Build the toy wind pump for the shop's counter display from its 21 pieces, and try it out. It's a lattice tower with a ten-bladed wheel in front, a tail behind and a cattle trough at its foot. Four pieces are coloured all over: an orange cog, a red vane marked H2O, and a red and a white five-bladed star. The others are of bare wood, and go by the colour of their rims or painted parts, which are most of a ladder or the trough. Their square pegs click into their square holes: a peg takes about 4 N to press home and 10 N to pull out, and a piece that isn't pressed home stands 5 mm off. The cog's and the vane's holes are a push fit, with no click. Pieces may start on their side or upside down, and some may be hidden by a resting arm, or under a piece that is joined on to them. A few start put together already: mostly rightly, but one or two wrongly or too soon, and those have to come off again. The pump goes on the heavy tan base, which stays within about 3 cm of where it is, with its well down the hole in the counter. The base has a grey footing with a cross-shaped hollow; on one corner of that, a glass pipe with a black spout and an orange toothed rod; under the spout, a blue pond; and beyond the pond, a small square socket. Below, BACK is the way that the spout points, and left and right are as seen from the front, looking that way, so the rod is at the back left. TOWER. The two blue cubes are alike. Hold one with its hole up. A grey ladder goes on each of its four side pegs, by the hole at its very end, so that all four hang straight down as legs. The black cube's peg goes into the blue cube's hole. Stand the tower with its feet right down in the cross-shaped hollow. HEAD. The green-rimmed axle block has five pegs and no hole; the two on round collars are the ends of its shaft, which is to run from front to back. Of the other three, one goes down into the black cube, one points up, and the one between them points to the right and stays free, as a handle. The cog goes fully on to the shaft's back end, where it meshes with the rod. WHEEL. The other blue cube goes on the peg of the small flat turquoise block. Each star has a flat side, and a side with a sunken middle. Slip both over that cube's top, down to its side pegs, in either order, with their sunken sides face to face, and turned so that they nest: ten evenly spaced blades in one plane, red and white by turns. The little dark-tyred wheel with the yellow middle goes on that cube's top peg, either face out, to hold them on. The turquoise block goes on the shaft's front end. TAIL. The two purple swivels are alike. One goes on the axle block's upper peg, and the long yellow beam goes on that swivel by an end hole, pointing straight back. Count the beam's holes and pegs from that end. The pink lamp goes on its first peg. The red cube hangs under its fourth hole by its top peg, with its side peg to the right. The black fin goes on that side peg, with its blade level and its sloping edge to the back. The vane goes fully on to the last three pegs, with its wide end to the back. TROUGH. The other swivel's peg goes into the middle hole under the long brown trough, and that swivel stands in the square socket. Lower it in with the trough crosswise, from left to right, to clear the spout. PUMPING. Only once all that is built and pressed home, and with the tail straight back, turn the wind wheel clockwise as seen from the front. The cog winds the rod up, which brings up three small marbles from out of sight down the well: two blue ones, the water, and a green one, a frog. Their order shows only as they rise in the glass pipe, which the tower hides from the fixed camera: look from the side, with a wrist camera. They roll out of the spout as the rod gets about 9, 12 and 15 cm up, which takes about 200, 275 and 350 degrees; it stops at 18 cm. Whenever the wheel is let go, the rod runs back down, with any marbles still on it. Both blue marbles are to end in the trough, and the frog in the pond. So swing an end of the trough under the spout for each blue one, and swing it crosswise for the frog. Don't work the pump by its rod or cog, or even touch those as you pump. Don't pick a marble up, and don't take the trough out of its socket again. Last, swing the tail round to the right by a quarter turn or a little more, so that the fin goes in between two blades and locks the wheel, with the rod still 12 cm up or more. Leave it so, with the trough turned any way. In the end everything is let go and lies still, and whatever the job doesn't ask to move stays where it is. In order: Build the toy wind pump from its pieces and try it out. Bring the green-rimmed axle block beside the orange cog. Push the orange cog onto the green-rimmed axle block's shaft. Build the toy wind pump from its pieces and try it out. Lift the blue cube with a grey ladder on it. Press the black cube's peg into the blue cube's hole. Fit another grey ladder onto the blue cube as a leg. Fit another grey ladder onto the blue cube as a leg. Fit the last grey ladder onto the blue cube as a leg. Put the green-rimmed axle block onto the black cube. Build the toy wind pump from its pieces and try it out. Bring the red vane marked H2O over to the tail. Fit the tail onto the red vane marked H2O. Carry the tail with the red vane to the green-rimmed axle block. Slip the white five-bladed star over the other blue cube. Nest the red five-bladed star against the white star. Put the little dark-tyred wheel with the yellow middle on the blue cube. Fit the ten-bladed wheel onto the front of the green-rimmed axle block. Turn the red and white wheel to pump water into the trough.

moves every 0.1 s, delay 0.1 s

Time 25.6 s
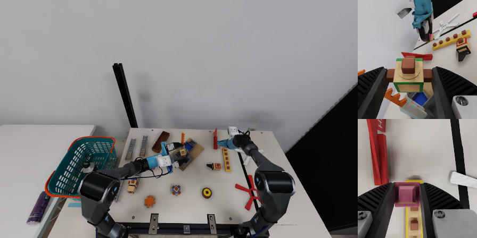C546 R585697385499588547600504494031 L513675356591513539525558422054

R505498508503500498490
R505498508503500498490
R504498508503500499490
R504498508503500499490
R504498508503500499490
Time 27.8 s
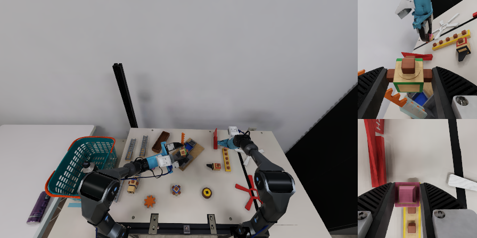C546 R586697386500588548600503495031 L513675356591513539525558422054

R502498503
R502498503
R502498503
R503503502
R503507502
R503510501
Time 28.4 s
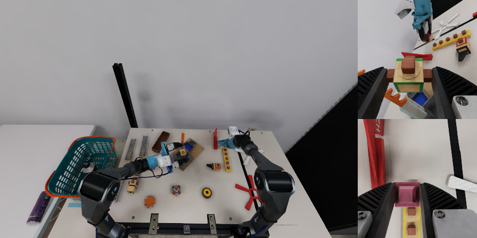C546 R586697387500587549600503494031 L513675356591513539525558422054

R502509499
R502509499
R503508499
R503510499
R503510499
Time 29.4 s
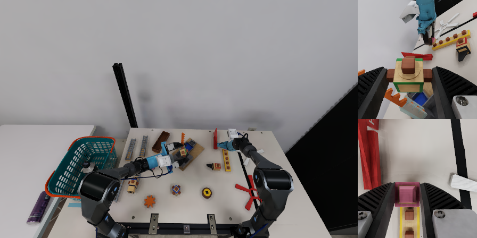C546 R586702386500587549600503495031 L513675356591513539525558422054

R501502499
R501502500
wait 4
R501502499
R500502499
R500503499
R500503500
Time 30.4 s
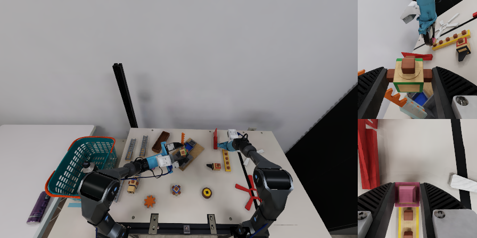C546 R587703386501587549600502495031 L513675356591513539525558422054

R500504500
R500504500
R500504499
R500505499
R500505499
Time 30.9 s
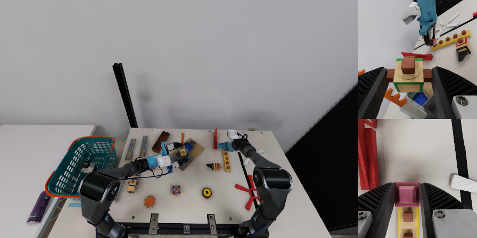C546 R587704386501587550600502495031 L513675356591513539525558422054

R500507498
R500508498
R500509497
R500509496497501500490
R500509495497501500490
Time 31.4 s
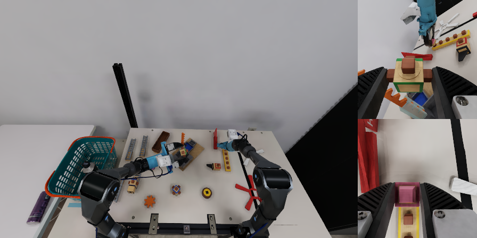C546 R587704387501586551600502495031 L513675356591513539525558422054

R500509495497500500490
R500509495496500500490
R499509495496500500490
R499509495496500500490
R499509495497500500490
R500509494496500500490
R499509494496500500490
R500509494496500500490
R500509494496500500490
R499509494496500500490
R500509494496500500490
R500509494496500500490
R499509494496500500490
R500509494496500500490
R500509494496500500490
R499509494496500500490
R500509494496500500490
R500509494496500500490
R499509494496500500490
R500509494496500500490
R500509494496500500490
R500509494496500500490
R500509494496500500490
R500500497498500500490
R500491500500500500490
R500488500
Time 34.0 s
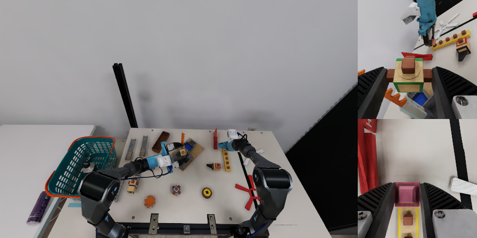C546 R587704387501586551600502494031 L513675356591513539525558422054

R500486501
R499486499498500500490
R498487497496500500490
R498487499
R498489501
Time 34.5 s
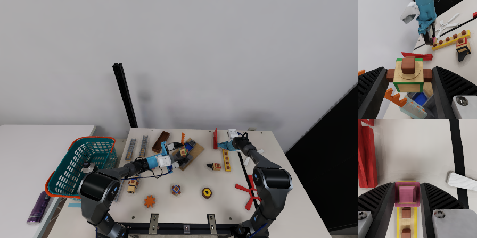C546 R588703385502589545600501494031 L513675356591513539525558422054

R497490503
R497490504
R497490505
R497490505
R497490505
R497490505
R497491504
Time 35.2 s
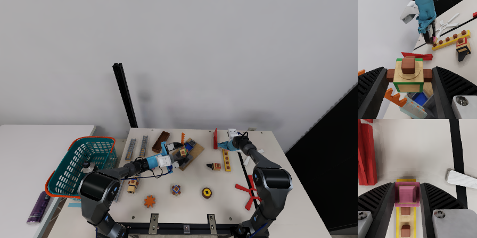C546 R588703385502590544600501494031 L513675356591513539525558422054

R497492504
R498493502
R499493502
R499494502
R499494502
R499494502
R499494502
R499494502
R499494502
R499495502
R499495501
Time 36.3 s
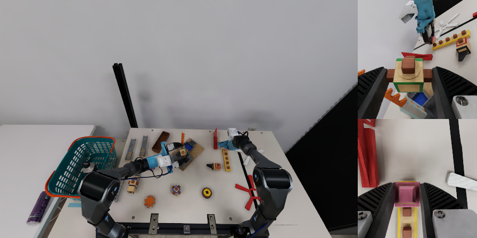C546 R587702386501589545600501494031 L513675356591513539525558422054

R499496501
R500497500
R500497500
R500497500
R500497500
R499500501
R498503501
R499504501
R498505501
R498507501
R498507500
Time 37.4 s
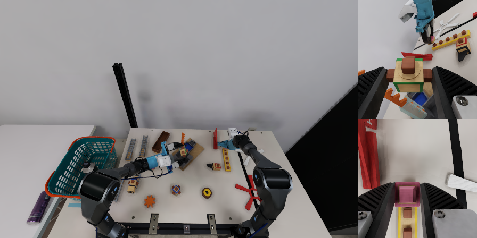C546 R587701386501588547600502495031 L513675356591513539525558422054

R499507499
R499507499
R499508499
R499507498
R499507498
R499507498
R499507499
R499507499
R500506499
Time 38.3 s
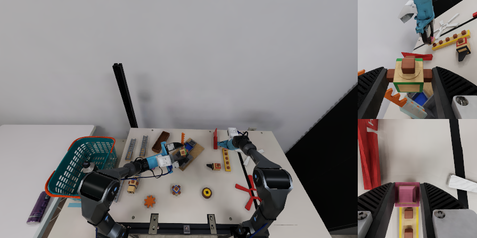C546 R587701386501588547600502494031 L513675356591513539525558422054

R500506499
R500506499
R500506499
R500506499
R500506499
R500505499
R500503500
hold
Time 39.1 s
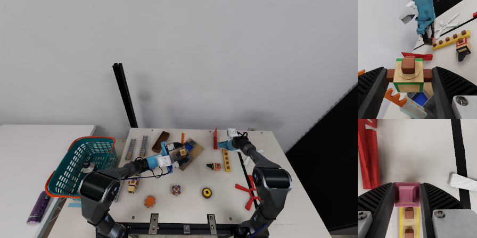C546 R587703386501589546600502494031 L513675356591513539525558422054

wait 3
R501501500
R501502500
R501503500
R501504499
R501504499
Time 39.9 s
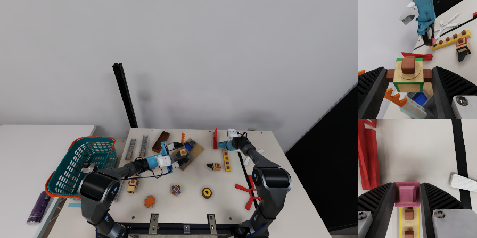C546 R587704386501589546600502494031 L513675356591513539525558422054

R501504500
R501504500
R501505499
R501506498
R501507498
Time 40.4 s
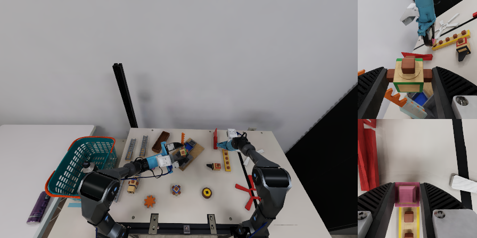C546 R587704387501588548600502495031 L513675356591513539525558422054

R501508497
R501509496
R501509496
R501509495
R501509495
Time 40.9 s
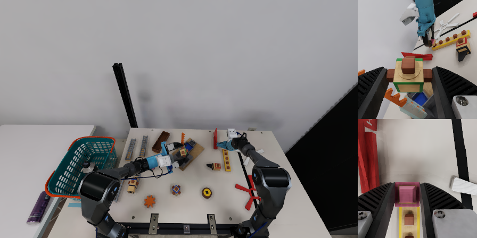C546 R587704388501587549600502495031 L513675356591513539525558422054

R501509494
R501509494
R501509494
R501509494
R501509494497500501490
R501509494
R500508495
R500508494497500500490
R501508494497501500490
R500499497498500500490
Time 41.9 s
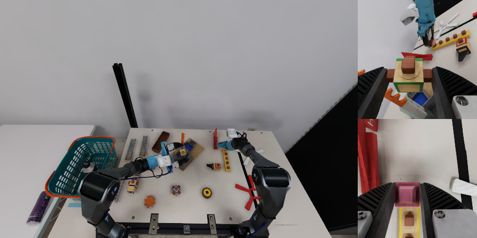C546 R586704388501587549600502495031 L513675356591513539525558422054

R500491500500500500490
R500489500
R500486499
R501487497499501500490
R502487496498501501490
R502487496
R501486499
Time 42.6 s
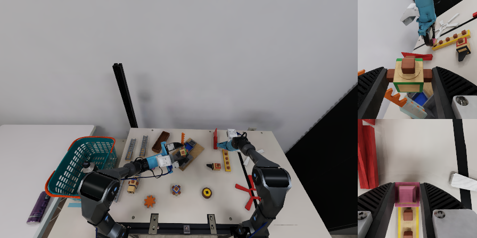C546 R587704385501590544600501495031 L513675356591513539525558422054

R500486502
R500486503
R500485503
R501485503
R500485503
R500485503
R501486503
R500486503
R500486503
R501486504
R501486503
R500486503
R500486504
R500486503
R501486503
R500486504
R500486503
R501486503
R501486504
R500486503
R500486503
R501486503
R500486503
R500486504
R501490503
R500494503503501501490
R500497503503501501490
R500499503503500501490
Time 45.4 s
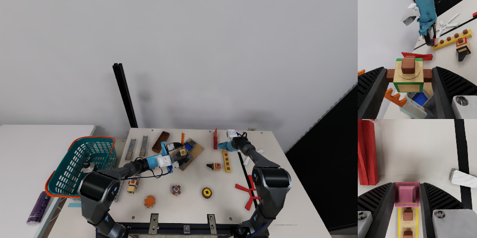C546 R587705385501590544600501495031 L513675356591513539525558422054

R500498503503500501490
R500497504
R501498503
R501499502
R501500502
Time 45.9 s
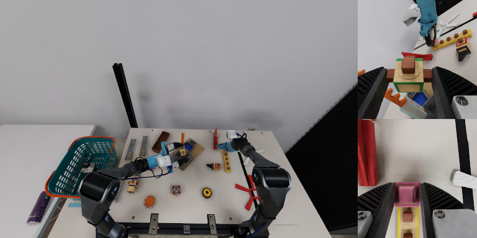C546 R586705385501589546600502495031 L513675356591513539525558422054

hold
R501501501
R501502501
R501503501
R501503500
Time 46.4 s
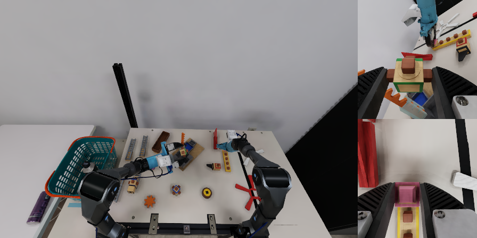C546 R586706386501588547600502496031 L513675356591513539525558422054

R501502500
R501502500
R501502500
R501502500
R501502500
R501502500
R501502500
R501502500
R501502500
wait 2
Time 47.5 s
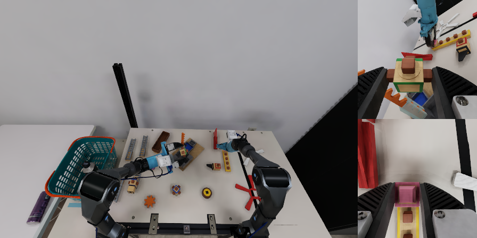C546 R586706386500588547600502495031 L513675356591513539525558422054

hold
R501501498
R500502497498500500490
R500506494
R501509492496500500490
R501512490495500500490
R501515488494500500490
R501517486493501500490
R501520483492501500490
R501523481490501500490
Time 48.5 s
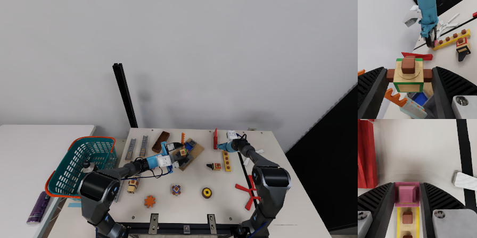C546 R586707386500588547600503495031 L513675356591513539525558422054

R501525479489501500490
R501525479489500500490
R501524480490500500490
R501524480490500500490
R501524480490501499490
R501516486493501499490
R500508492496501500490
R500503496498500500490
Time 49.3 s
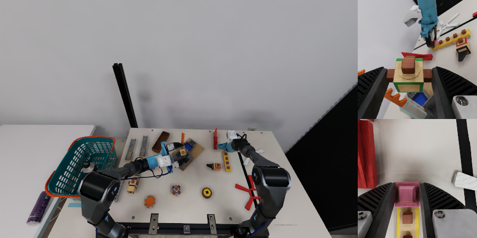C546 R587707386500588547600503495031 L513675356591513539525558422054

R500498499500500500490
R500497500
R500496501501500500490
R500496501
R500496501
R500496501
R500496501
R500496501
R500496501
R500496501
R500496501
R500496501
R500496501
R500497501
R500497501
R500497501
R500497501
R500497501
R500497501
R500497501
R500497501
R500497501
R500497501
R500498501
R500498501
R500498501
R500498501
R500498501
R500498501501500500517
R499498501501500500517
R499498501501500500514
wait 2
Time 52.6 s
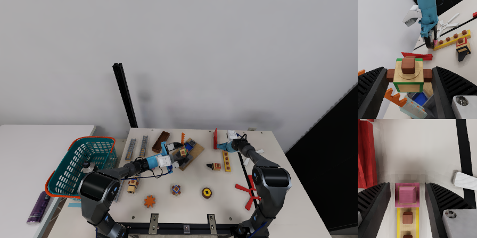C546 R587706386500588547600503495047 L513675356591513539525558422054

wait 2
R499492496 L495490506499494498490
R499484492 L489479513498489496490
R496476486500499499512 L481469520495483493490
R493474480499498499512 L477465523493480491490
R485474477502495498507 L477470521492481491490
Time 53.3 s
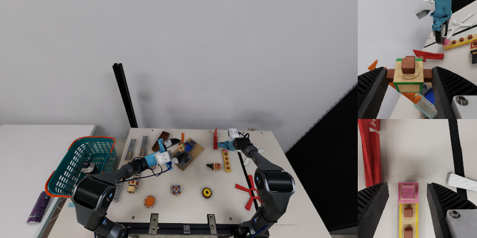C546 R586697384500587550600503495057 L509666361585509552539554426054

R478475477504492496500 L478476519492482491490
R476477479505490495500 L480480516492485492490
R475477480507489495500 L481482515493486492490
R474477479508489494500 L481483514493486492490
R474477480509489495500 L481483513493487492490
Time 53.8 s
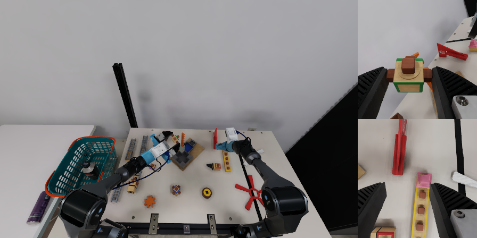C546 R576685376498582558600497508058 L501658368572508569561541432054

R474476480511488495500 L480485513492487491490
R474476478512487495500 L480486513492487490490
R477480480511488496500 L482488511492488491490
R478481478512488496500 L482491511491487491490
R477481476513487497500 L482493510490487490490
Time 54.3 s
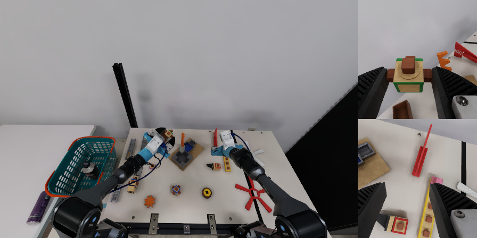C546 R565674368492571570596488523058 L493654373559510580576526441054

R481485480511489497500 L486494508491490491490
R480486479512488498500 L486497507490490491490
R478486475513486498500 L486499506488489489490
R483491480510488499500 L490499505490491492490
R481492478511487500500 L492501503488492491490
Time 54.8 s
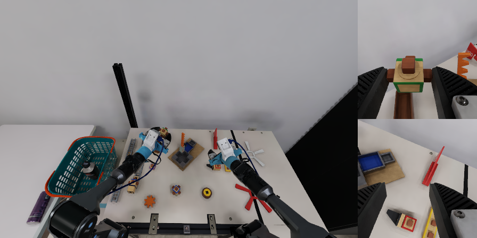C546 R557666359481558579591480537058 L486655376547517587587507452054

R478493473513485501500 L493503502487492490490
R473495467514482503500 L497506500484492488490
R471496465513481504500 L500509498482493487490
R478499475509486503500 L503505498487495490490
R477499474507486506500 L508505496486497490490
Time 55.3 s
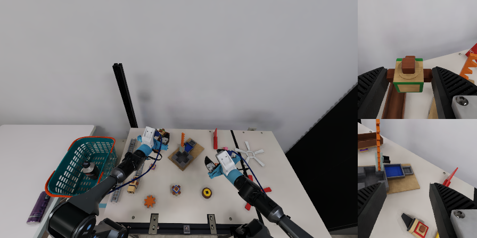C546 R548663348462542582582475551058 L484658377540531586592485463054

R475499471506485509500 L513506494484499489490
R479501477504488507500 L512504495488500491490
R480493480504489511500 L519505493486502490490
R480486481503490516500 L526506490484505489490
R482473486503492520500 L536503486482508488490
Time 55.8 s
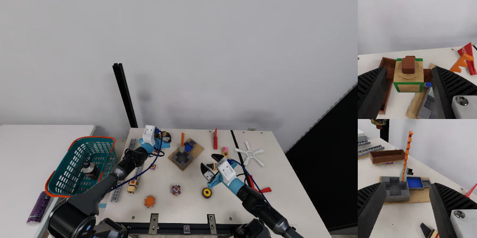C546 R539660339444529577576481562058 L488659374542542580589466470054

R486464492502495522500 L542501483482510488490
R492472497501498517500 L533501487487508492490
R496468501501500516500 L533497486489510493490
R499462504503501516500 L536493484489511492490
R500460505503501516500 L537491484490511492490
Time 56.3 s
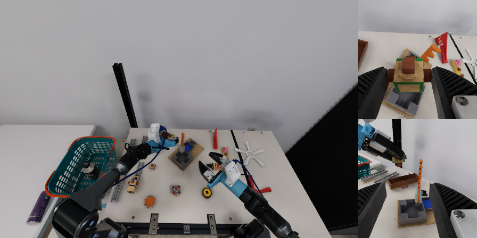C546 R536648338436511576576497564058 L500658368557549566580448470054

R501465504503501514500 L538487481491513492490
R501472504502501511500 L538484480492514493490
R502475504502501510500 L539481478493515493490
R502483503501501507500 L538478477494515493490
R501490502501500504500 L537477476495516493490
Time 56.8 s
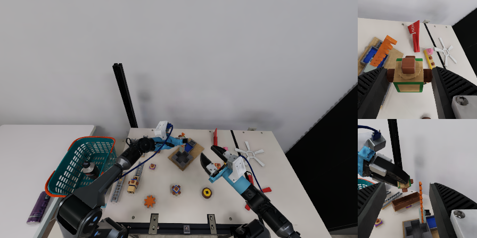C546 R537637339437498577577506563058 L513650360572548551568436464054

R500495501 L535476475496516493490
R499497501 L527483481498513495490
R499498501 L523484482499511497490
R499498501 L520484484499511497490
R499498501 L519484484500511497490
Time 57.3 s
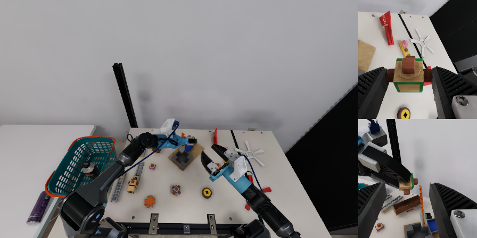C546 R537636339437497578577508563058 L522641353582544538557430457054

L517486485500510497490
L515489486500508498490
L514492488500507499490
L511494491499506499490
L510495492499506499490
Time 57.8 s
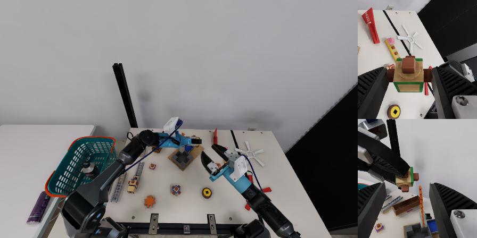C546 R537635339437496577577507563058 L526636349586541531551428453054

L509495492499505499490
L509495492500505499490
L509494492500505499490
L509495493500505499490
L508497494500505500490
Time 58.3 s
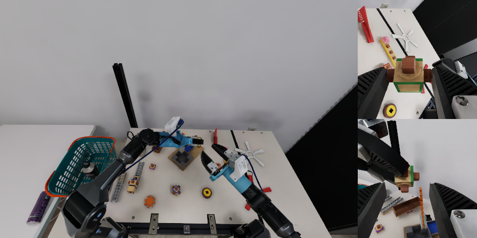C546 R537635339437496577577507563058 L528634347587540528549427451054

L506499496500504500490
L506500496500503500490
L505501497
L505501497
L505501497
L505501498
L505501498
L505501497
L504501498
L505501498
L504501498
L504501498
L504501498
L505501498
L504501498
L504501498
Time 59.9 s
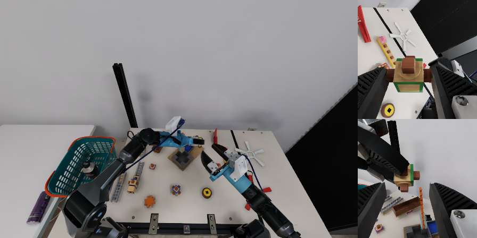C546 R537635339437496577577507563058 L528634347588539527548427451054

L504500498
L504500498
L504500498
L504500498
L504500498
L503500498
L501500498
hold
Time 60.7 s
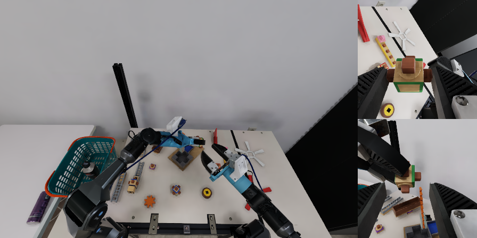C546 R537635339437496577577507563058 L529634346588540526547427450054

hold
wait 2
R495501505
R489501511500499501500
R486501515
R485502516
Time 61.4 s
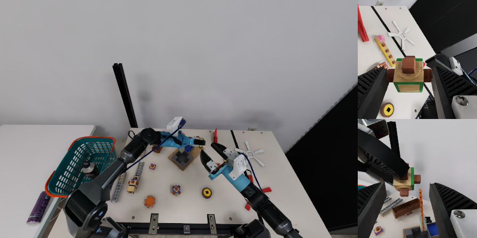C546 R535635342437495577577507564058 L529634346588540525547427450054

R487502514501499501500
R490502510
R492501508
R492501507
R492501507
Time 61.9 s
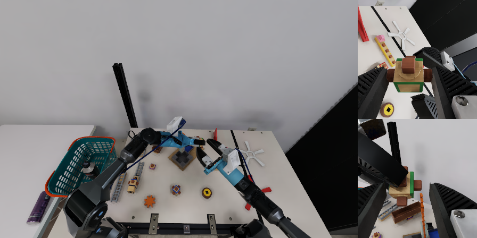C546 R532635346436494577576507564058 L529634346588540525547427450054

R492501507
R494502506
R494502505
R494501505
R495501504
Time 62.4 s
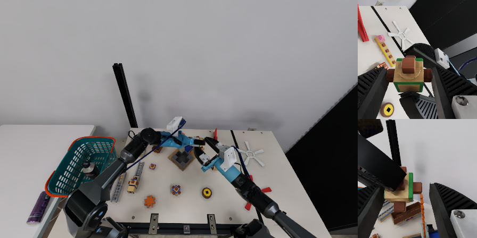C546 R530635349436495577576507564058 L529634346588540525547427450054

R496502502
R497503501
R497503500
R497503500
R498503501
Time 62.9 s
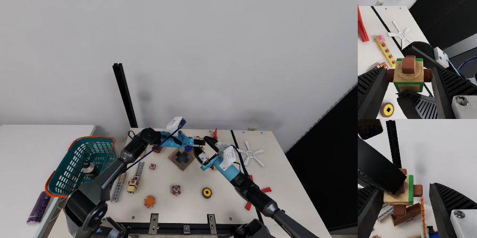C546 R529635349436494577576507564058 L529634346588540525547427450054

R498503501
R498503501
R497503500
R497503500
R498503501
R498503501
R498503501
R498503500
R498503500
R497503500
R498503500
R498503501
R498503501
R498503501
R498503501
R498503500
R497503500
R497503500
R498503500
R497504501
R497505501
R497505501
R497504501
R497505500
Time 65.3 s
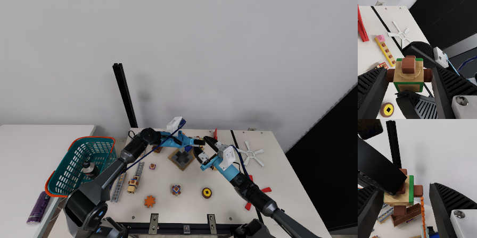C546 R529635350436494577576507564058 L529634346588540525547427450054

R497504500
R498504500
R498504500
R498505501
R498505501
R498504500
R498504500
R498504500
R498505501
R498505500
R498504500
R498505501
R498504500
R498505500
R498505500
R498504500
R498504500
R498505500
R498505500
R498505500
R498504500
R498504500
R498504500499500499460
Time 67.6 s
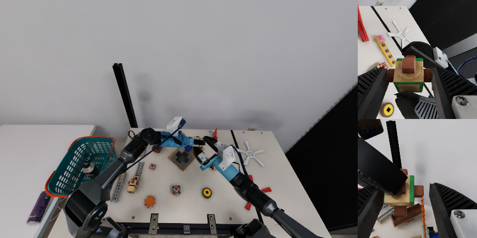C546 R529635350436494577576507564058 L529634346588540525547427450054

R498504500499500499460
R498505501499500499460
R499505501499500499460
R499505501499500500460
R499505501498500500460
